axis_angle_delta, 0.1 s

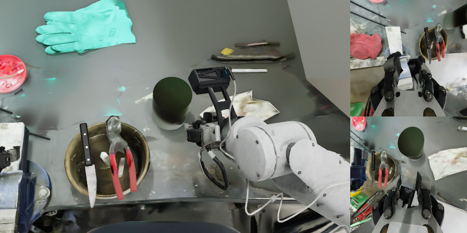R 434 -109 167, 49 35 -80, 27 -93 -24, 38. L 371 252 195, 45 -22 -86, -3 -97 23, 39. Camera 151 1 871, 40 -9 -91, -4 -100 8

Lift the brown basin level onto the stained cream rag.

right position: -0.2 3.0 -1.3; rotation: -0.04 0.99 0.16 6.0; gripper: 3.0
left position: 0.2 -2.3 -2.0; rotation: -0.09 0.87 0.49 5.2; gripper: 3.0
